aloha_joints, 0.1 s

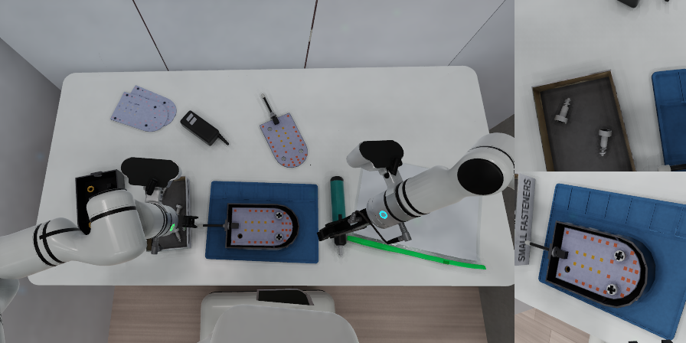R joints 43 66 -136 -97 106 63 22, 232 -122 162, -18 46 -87, 24 -84 -49, 22. L joints -36 -85 -49 -116 -49 90 -246, 262 192 106, 14 0 -99, -7 -100 -1, 16. Camera 157 -2 852, 28 4 -96, 2 -100 -3
[-0.629, -1.486, -0.863, -2.030, -0.850, 1.566, -4.288, 0.26, 0.756, 1.159, -2.374, -1.691, 1.849, 1.100, 0.376, 0.35]

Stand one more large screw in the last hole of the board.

[-0.504, -1.535, -0.782, -2.102, -0.609, 1.445, -4.255, 0.15, 0.756, 1.159, -2.374, -1.691, 1.849, 1.100, 0.376, 0.35]
